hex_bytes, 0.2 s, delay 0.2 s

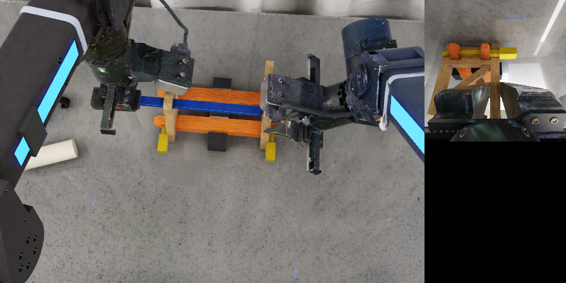R 88 749 302, -68 73 5, -8 -1 -100, 14. L -116 688 321, 8 100 -1, 10 0 99, 22. Camera 834, 0 94 35, 100 0 0

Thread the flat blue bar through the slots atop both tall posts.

8018047FA800800800FFF7997FF803800800800FFF
